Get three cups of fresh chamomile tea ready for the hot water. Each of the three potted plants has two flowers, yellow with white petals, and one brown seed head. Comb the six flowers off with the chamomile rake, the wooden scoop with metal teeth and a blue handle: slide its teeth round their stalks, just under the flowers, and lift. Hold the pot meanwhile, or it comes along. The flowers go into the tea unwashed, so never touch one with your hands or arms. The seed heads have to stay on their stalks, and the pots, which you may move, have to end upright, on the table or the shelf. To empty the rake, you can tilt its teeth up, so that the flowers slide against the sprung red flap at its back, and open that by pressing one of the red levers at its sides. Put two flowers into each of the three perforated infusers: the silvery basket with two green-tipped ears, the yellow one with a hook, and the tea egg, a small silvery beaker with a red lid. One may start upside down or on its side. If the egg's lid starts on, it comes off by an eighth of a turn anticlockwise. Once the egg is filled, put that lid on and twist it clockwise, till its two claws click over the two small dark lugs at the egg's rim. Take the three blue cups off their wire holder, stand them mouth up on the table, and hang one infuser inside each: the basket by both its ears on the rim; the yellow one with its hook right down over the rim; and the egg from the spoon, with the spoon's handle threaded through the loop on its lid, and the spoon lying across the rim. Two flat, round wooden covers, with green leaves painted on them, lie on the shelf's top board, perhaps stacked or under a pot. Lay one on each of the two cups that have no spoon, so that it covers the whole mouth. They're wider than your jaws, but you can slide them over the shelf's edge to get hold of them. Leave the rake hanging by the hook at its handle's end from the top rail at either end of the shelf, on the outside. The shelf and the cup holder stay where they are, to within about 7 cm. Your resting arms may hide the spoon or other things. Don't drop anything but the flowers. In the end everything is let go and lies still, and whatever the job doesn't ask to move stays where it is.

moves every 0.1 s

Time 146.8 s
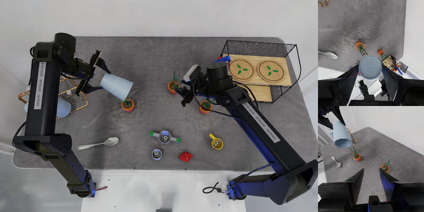C566 R518665342433558546562510578041 L451661346551584518549455574061

R480487491501506523500 L535495502496502477490
R480487491501506523500 L536495501496502477490
R481487491501507523500 L536493501497502477490
R481486491501507523500 L536491501497502477490
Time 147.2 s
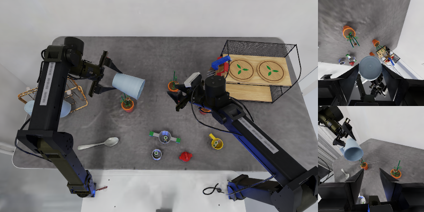C566 R511664337424539551563528572041 L463662346571570511537450578061

R482486492501507523500 L523490501499501484490
R483485492501507523500 L511491501501501492490
R484485492501508523500 L504492501502501496490
R485485492501508523500 L503493500502501497490
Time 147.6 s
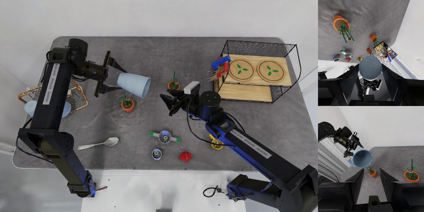C566 R504662333420519557559546566041 L467661346576564510533448579061

R485485492501508523500 L503493500502501497490
R486485491501508523500 L503493500502501497490
R486486491501508523500 L502494500
R487487491500508523500 L501496500
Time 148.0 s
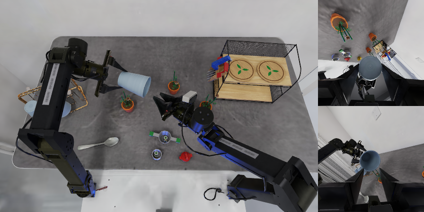C566 R497660329423500564550562560041 L468660346578562510533447578061

R489487491500508521500 L501498500
R491488493501507518500
R494490494501506515500
R498492497501504510500
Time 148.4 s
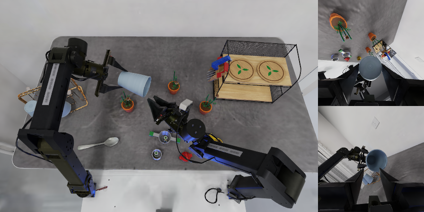C566 R492658325429485569541572557041 L468659346578562510533446578061

R499493497501503508500
R497495497501503508500
R496496496501503508500
R496495495501503508500
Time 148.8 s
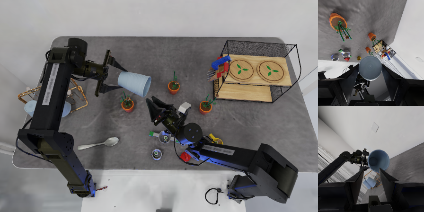C566 R491657325434479572536575555041 L468659346578562510533446578061

R497495495501503509500
R498496497501502507500
R501495499501501504500
R502495499
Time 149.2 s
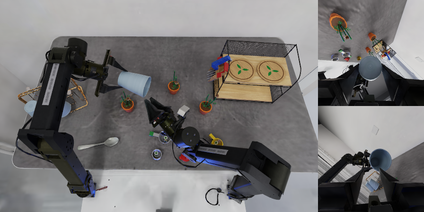C566 R490656324437475573532578554041 L468659346578562510533446578061

R501497499
R501497500
R501497500
R501498500
